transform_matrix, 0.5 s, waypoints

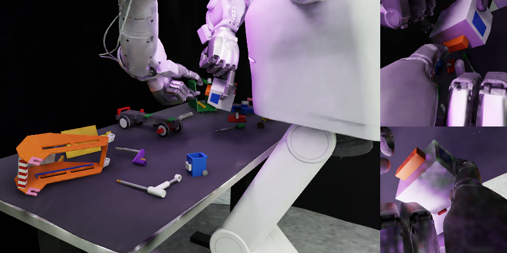R 278 19 178, 35 -17 -92, 39 -87 30, 74, tips -49 -53 203, -48 -140 201, -18 -75 99, 1 -78 91, 19 -87 80. L 327 51 176, -68 -71 -16, 34 -12 -93, 20, tips -42 81 195, -40 108 195, -17 75 101, 3 76 93, 21 82 84. Camera -227 922 338, 54 -80 -26, -83 -56 0
right matrix: 0.854 0.387 0.346 0.278 0.462 -0.871 -0.166 0.019 0.237 0.302 -0.923 0.178; gripper: 0.074; thumb: -0.049 -0.053 0.203; index: -0.048 -0.140 0.201; middle: -0.018 -0.075 0.099; ring: 0.001 -0.078 0.091; little: 0.019 -0.087 0.080
left matrix: -0.645 0.341 -0.684 0.327 0.691 -0.122 -0.712 0.051 -0.326 -0.932 -0.157 0.176; gripper: 0.020; thumb: -0.042 0.081 0.195; index: -0.040 0.108 0.195; middle: -0.017 0.075 0.101; ring: 0.003 0.076 0.093; little: 0.021 0.082 0.084

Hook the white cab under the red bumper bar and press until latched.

right gripper: 0.032
left matrix: -0.646 0.341 -0.682 0.335 0.690 -0.120 -0.714 0.059 -0.325 -0.932 -0.158 0.177; gripper: 0.022; thumb: -0.041 0.082 0.195
